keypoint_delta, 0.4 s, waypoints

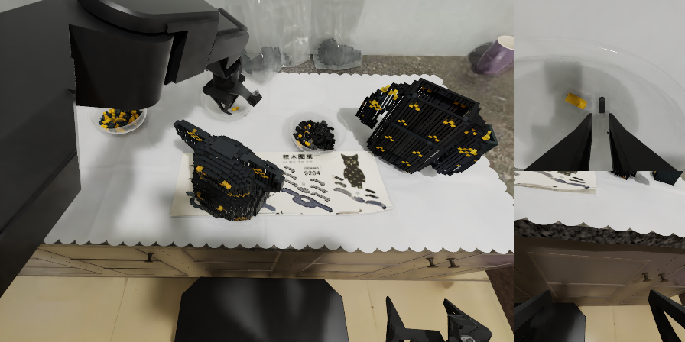R 311 503 -4, 13 52 85, 98 -17 -5, 99. L -86 479 489, -8 100 6, -53 1 -85, 16. Base. Camera 502, 1 87 50, 100 -1 0

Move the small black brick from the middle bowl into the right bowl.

R500500500500500500500500500 L500501501497500500502500507 B500500500
